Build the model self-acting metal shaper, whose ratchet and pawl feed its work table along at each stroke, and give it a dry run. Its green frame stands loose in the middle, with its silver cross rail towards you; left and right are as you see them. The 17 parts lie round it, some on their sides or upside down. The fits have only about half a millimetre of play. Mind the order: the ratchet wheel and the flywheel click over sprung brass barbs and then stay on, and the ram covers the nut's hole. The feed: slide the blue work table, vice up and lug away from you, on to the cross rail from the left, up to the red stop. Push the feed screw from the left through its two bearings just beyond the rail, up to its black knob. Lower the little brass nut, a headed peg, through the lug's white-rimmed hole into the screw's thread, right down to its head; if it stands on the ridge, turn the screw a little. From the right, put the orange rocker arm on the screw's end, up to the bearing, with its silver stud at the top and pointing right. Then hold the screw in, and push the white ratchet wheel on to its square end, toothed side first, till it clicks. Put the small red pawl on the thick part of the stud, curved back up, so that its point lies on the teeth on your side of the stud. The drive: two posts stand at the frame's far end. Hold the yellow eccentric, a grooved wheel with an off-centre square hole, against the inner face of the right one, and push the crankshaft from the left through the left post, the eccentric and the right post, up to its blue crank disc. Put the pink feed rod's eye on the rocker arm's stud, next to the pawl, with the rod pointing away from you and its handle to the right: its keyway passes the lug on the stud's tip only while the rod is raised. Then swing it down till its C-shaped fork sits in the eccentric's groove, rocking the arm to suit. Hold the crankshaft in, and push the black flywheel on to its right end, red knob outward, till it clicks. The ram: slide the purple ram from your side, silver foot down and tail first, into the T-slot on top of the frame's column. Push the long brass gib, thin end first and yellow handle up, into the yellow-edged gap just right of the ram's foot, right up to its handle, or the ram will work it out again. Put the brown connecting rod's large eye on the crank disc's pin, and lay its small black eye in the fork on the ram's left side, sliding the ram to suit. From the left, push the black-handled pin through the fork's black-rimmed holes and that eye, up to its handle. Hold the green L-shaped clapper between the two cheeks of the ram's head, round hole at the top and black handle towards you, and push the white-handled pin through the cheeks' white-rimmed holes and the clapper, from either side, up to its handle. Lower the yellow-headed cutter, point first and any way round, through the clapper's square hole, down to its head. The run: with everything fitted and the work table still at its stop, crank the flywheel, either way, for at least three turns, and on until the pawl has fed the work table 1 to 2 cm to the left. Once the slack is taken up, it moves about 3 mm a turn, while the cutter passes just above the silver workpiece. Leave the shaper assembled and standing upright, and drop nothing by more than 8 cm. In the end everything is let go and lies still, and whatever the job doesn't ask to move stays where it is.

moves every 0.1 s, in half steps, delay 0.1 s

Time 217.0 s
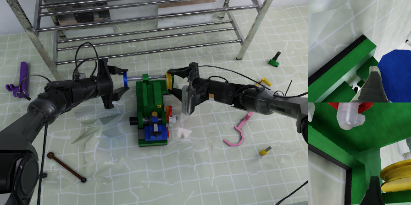C562 R512654348418532548495413549059 L480653347559554560493430571052

L516500502
L516500502
L518500502
L518500502
L522498503
L524498503
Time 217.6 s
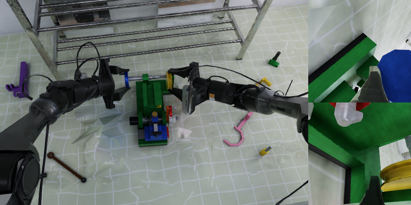C562 R512654348418531549496413549059 L481653347559554560493430571052

L524498503
L522498503
L520500503
L516500504
L514500504
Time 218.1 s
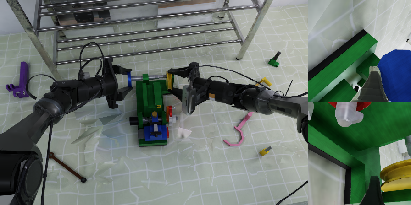C562 R512654348418531549496413549059 L483653347559555560493430571052

L514500504
L514500504
L514500502
L500500500500500500490
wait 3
L496500501500502498490
L490502503503504496490
L492502503503506496490
L492502503503506496490
L496500503
L498500502
L500500502
